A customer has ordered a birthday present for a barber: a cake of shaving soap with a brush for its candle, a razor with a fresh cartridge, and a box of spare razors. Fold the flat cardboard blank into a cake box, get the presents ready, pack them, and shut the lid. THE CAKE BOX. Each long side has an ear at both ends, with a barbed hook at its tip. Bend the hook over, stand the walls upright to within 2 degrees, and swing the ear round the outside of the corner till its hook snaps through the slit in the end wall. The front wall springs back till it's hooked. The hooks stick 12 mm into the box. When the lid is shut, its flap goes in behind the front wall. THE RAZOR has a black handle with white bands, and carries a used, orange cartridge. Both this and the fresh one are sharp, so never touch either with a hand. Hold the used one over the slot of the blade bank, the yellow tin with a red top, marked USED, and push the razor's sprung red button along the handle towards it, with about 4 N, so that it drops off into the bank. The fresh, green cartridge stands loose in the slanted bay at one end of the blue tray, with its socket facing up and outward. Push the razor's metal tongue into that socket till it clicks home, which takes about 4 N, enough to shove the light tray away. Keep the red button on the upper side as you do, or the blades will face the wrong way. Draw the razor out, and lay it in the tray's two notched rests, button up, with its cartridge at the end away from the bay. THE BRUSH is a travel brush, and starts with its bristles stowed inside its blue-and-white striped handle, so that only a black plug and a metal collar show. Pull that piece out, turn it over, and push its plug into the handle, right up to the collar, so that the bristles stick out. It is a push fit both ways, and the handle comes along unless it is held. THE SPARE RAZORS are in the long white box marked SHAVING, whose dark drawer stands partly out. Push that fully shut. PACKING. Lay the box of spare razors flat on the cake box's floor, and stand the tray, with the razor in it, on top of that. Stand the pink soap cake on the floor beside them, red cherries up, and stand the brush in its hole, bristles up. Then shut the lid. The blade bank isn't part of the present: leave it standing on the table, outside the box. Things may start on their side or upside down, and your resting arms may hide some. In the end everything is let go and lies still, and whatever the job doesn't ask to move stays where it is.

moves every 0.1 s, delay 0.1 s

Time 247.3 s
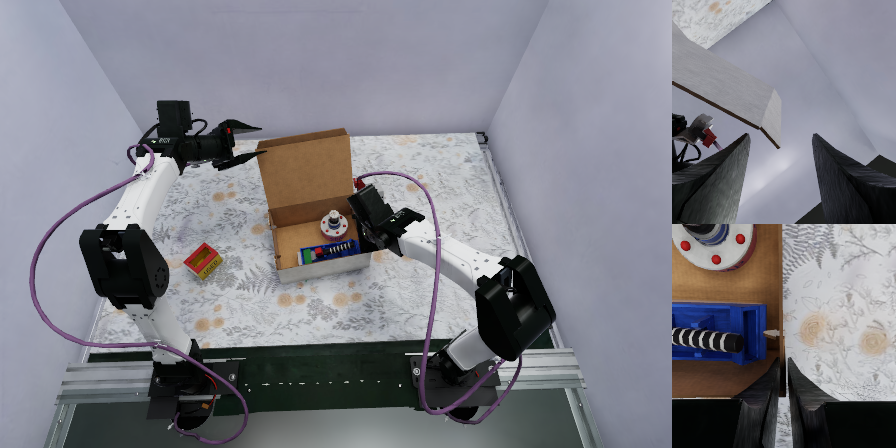C559 R518706362489583555598499521005 L453660406571548552482441578049

L506504498499503498500
L504501498499502498500
L502498498
L501497498
L500498499
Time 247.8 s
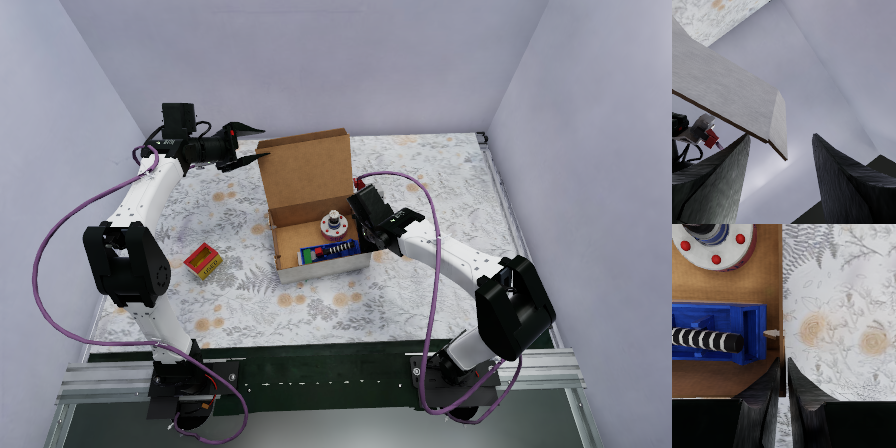C559 R518706362489583555598499521005 L454661406572547550483442580049

hold
hold
hold
L501500497500500501460
L503500495500501501460
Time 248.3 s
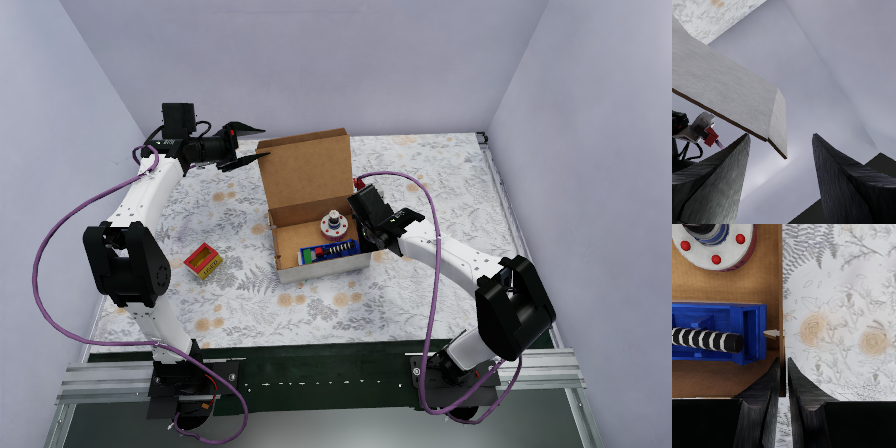C559 R518706362489583555598499521005 L454661406573547550483442580044

L503500495500501501461
L503498496500500501488
L502498496501500501494
L501496497
L502493492
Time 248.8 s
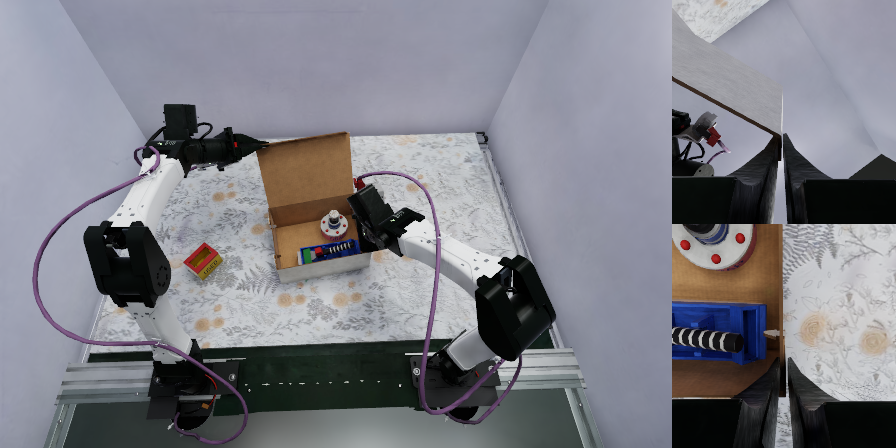C559 R518706362489583555598499521005 L455662405573547549483443580002

L503491486
L504487482508500501498
L505483480513500502498
L505480480524500504498
L505479483533499505498
